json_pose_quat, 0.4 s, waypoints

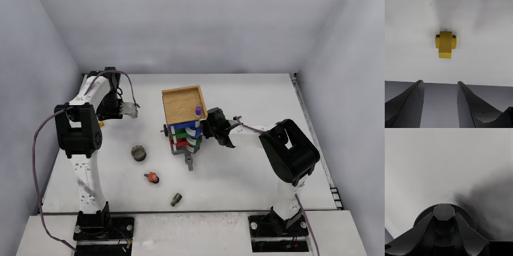R 415 -54 37, 71 13 -70, -68 -14 -72, 16. L 443 382 67, 2 27 -96, -100 -4 -3, 29. Camera -109 9 852, 53 -2 -85, -2 -100 1
{"right": {"position": [0.415, -0.054, 0.037], "rotation": [0.298, -0.711, 0.585, -0.251], "gripper": 0.016}, "left": {"position": [0.443, 0.382, 0.067], "rotation": [0.105, -0.716, 0.685, 0.084], "gripper": 0.029}}

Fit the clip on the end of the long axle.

{"right": {"position": [0.415, -0.055, 0.037], "rotation": [0.297, -0.711, 0.586, -0.251], "gripper": 0.000}, "left": {"position": [0.438, 0.381, 0.064], "rotation": [0.096, -0.715, 0.686, 0.092], "gripper": 0.030}}
